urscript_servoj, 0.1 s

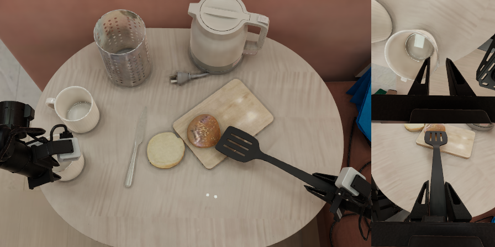R joints -21 98 -26 -4 58 -68, 266 -274 102, 46 72 -51, 85 -53 1, 25. L joints 3 105 -68 49 -13 77, 286 300 102, 5 -23 -97, -96 -29 2, 29. Camera 73 9 1004, 34 0 -94, 1 -100 0
servoj([-0.3666, 1.7035, -0.4555, -0.0614, 1.0150, -1.1850]) # right
rq_move(193) # right
servoj([0.0442, 1.8324, -1.1915, 0.8545, -0.2356, 1.3352]) # left
rq_move(183) # left

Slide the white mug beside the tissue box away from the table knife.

rq_move(255) # right
servoj([0.0063, 1.7715, -1.2294, 0.8720, -0.2671, 1.1859]) # left
rq_move(179) # left
